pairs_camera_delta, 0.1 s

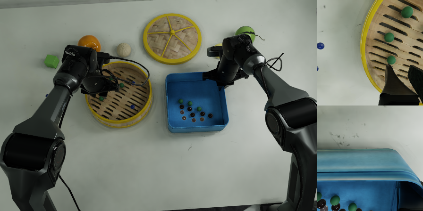R 213 -66 909, 2 43 90, 100 -5 0, 3. L -187 -38 844, 0 35 94, 99 16 -6, 27. Camera 855, -1 -35 -94

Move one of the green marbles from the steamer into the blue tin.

R: position x=+0 y=+0 z=+0 rotation rx=+0.0 ry=+0.1 rz=-0.1 grip=-3 | L: position x=-3 y=+7 z=+6 rotation rx=-1.4 ry=+0.0 rz=-1.1 grip=+1
